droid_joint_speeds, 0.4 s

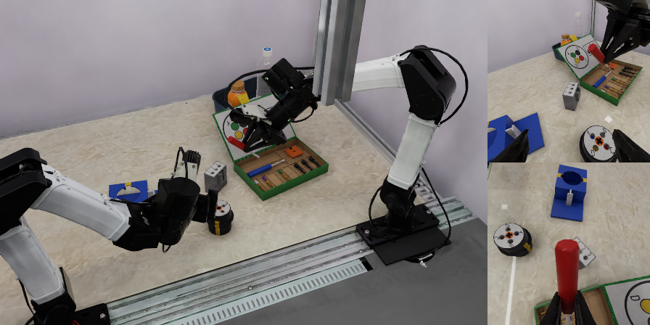R joints 37 85 60 -28 -29 -43, 257 -108 152, 14 70 -70, 99 -7 12, 15. L joints -86 82 32 27 -51 -13, 156 56 161, 82 -52 -25, -56 -83 -9, 79. Camera -643 245 909, 72 -27 -64, -36 -93 -1

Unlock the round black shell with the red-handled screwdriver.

[-0.02, 0.56, 0.68, -0.67, 0.47, -0.35, 1.00, 0.48, -0.49, 0.20, -1.01, 0.75, 0.29, 0.37]
